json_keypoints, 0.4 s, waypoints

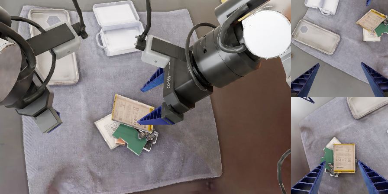R 363 -65 67, -6 49 -87, 91 -33 -25, 76. L 397 123 82, 23 -45 -86, -89 -45 0, 103. Camera 141 201 711, 32 -37 -87, -17 -93 33
{"right": {"points": [370.4, -123.7, 171.4, 319.3, -48.7, 79.3, 406.6, -80.7, 54.9]}, "left": {"points": [369.4, 177.2, 185.6, 341.6, 95.3, 82.1, 451.7, 151.0, 82.0]}}

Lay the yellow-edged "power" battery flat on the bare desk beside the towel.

{"right": {"points": [367.0, -122.0, 133.7, 317.2, -47.4, 40.9, 403.3, -79.0, 17.6]}, "left": {"points": [369.5, 177.5, 185.6, 341.7, 95.5, 82.2, 451.8, 151.2, 82.0]}}
